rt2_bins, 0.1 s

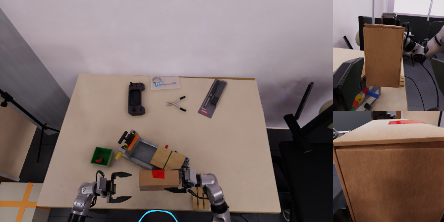R 231 -13 226, -7 100 6, 100 8 -5, 56. L 200 133 249, 13 -98 15, -99 -13 6, 77. Camera 67 -24 1099, 48 3 -88, 5 -100 -1

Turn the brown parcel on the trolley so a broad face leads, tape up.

0 126 129 128 129 128 130 101 128 128 128 128 128 128 11
